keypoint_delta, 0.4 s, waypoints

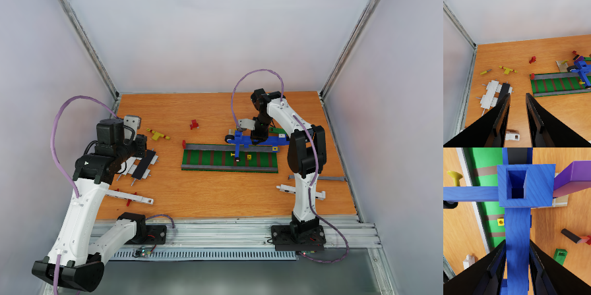R 148 845 556, -15 99 -4, 11 6 99, 30. L -278 660 436, 10 64 76, 99 0 -13, 25. Camera 944, 0 85 52, 100 0 0

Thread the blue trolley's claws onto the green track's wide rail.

R555470502493501519486497496 L499500499496500501505500500
